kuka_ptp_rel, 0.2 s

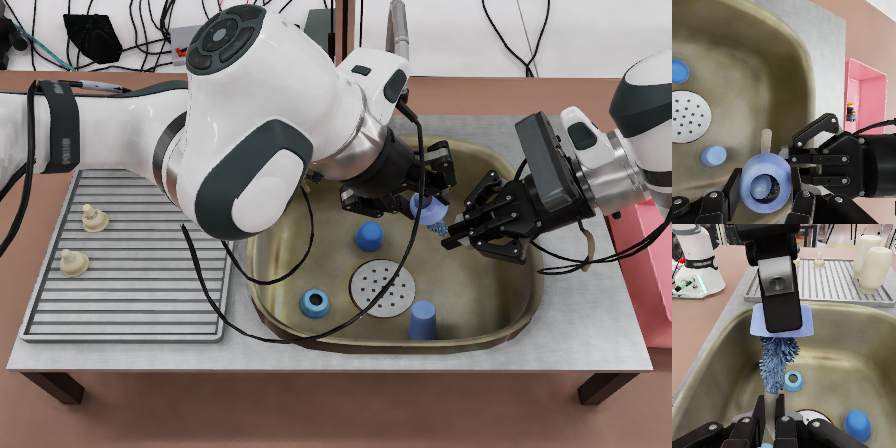R joints 35 -4 -6 -139 76 129 -123, 398 -137 258, -7 81 -58, 99 10 3, 12. L joints -39 13 -18 -110 -13 155 -51, 403 -96 326, 19 -55 -81, 5 -82 56, 44. Camera -1 7 873, 56 1 -83, 2 -100 0

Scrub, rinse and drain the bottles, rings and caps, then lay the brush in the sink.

R: PTP_REL {A1 -0.21, A2 0.24, A3 -0.27, A4 -0.44, A5 0.64, A6 -0.34, A7 -1.52}
R: GRIP(0.0)
L: PTP_REL {A1 0.02, A2 0.00, A3 0.01, A4 -0.05, A5 0.03, A6 0.04, A7 0.09}
L: GRIP(3.9)
